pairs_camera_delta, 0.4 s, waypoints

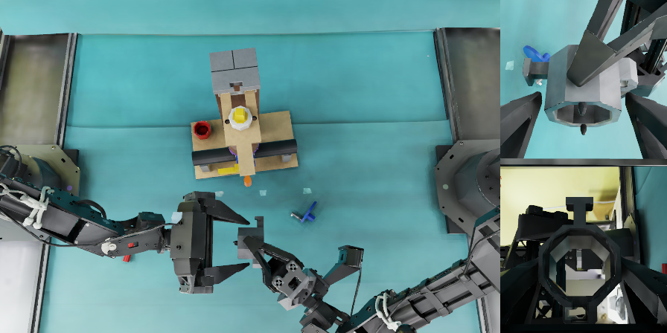R 2 128 620, -71 -68 19, 0 27 96, 49. L -11 126 619, 88 13 46, 0 96 -27, 61. Camera 784, -2 -26 -96

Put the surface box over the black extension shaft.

R: position x=+10 y=-8 z=-1 rotation rx=-3.0 ry=-1.8 rz=+1.4 grip=-43 | L: position x=-91 y=-62 z=-93 rotation rx=+8.3 ry=+21.5 rz=+2.4 grip=+1
